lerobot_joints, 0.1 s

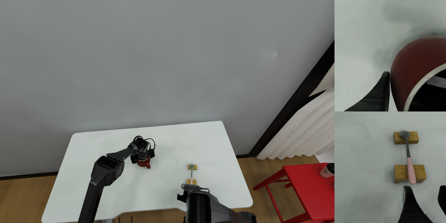R joints 76 129 -26 85 -49 7, 202 -149 99, 74 -15 -66, -19 -98 1, 35. L joints -26 146 -100 13 47 -52, 425 119 48, 11 9 -99, 27 -96 -6, 91. Camera -45 -29 1039, 65 -3 -76, -8 -100 -3
{"right_j1.pos": 76.0, "right_j2.pos": 129.5, "right_j3.pos": -25.9, "right_j4.pos": 85.0, "right_j5.pos": -49.2, "right_j6.pos": 7.0, "right_grip.pos": 35, "left_j1.pos": -26.4, "left_j2.pos": 146.3, "left_j3.pos": -99.6, "left_j4.pos": 12.9, "left_j5.pos": 47.0, "left_j6.pos": -52.1, "left_grip.pos": 91}

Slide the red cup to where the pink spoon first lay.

{"right_j1.pos": 75.9, "right_j2.pos": 128.4, "right_j3.pos": -25.6, "right_j4.pos": 86.0, "right_j5.pos": -48.4, "right_j6.pos": 5.9, "right_grip.pos": 36, "left_j1.pos": -19.3, "left_j2.pos": 144.7, "left_j3.pos": -104.3, "left_j4.pos": 9.7, "left_j5.pos": 46.9, "left_j6.pos": -29.1, "left_grip.pos": 78}
